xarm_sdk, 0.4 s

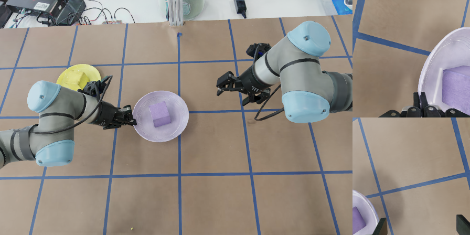R 524 -172 150, 9 35 -93, -24 -90 -36, 88. L 478 155 85, 13 -50 -86, 22 -83 51, 4. Camera 171 -21 795, 41 3 -91, -1 -100 -4
right.set_servo_cartesian([524.5, -171.9, 149.9, -159.0, 0.1, -14.8])
right.set_gripper_position(850)
left.set_servo_cartesian([478.1, 154.6, 84.7, 149.0, 0.0, 15.2])
left.set_gripper_position(41)

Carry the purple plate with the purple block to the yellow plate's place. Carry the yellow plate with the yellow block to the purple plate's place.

right.set_servo_cartesian([472.3, -337.0, 181.1, -162.5, 0.2, -14.7])
left.set_servo_cartesian([504.1, -12.4, 84.6, 148.9, 0.0, 15.2])
left.set_gripper_position(0)
